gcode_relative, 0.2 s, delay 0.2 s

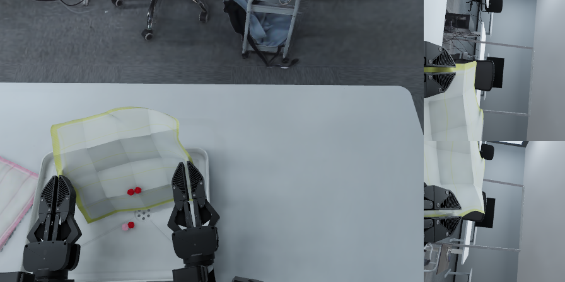R 417 40 173, 96 16 21, 14 -98 12, 10. L 394 283 155, 99 6 12, 5 -100 8, 9. Camera 152 -3 784, 47 0 -88, 0 -100 0

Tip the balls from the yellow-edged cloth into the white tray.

T1 G91 G1 X-0.6 Y0.6 Z10.5 A-1.3 B-1.6 C0.2 S0.0
T2 G91 G1 X-0.4 Y0.2 Z5.4 A-0.8 B-1.3 C-0.1 S0.0
